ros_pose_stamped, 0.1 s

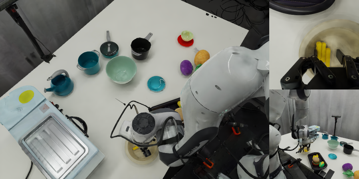R 386 268 17, 0 0 -100, -97 26 0, 53. Camera 287 389 890, 35 -29 -89, -64 -77 0
pose: {position: {x: 0.3859, y: 0.2682, z: 0.0173}, orientation: {x: 0.608, y: -0.794, z: 0.000, w: 0.001}}
gripper: {position: 0.0530}

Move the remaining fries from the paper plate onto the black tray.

pose: {position: {x: 0.3852, y: 0.2679, z: 0.0148}, orientation: {x: 0.609, y: -0.793, z: -0.001, w: 0.002}}
gripper: {position: 0.0524}
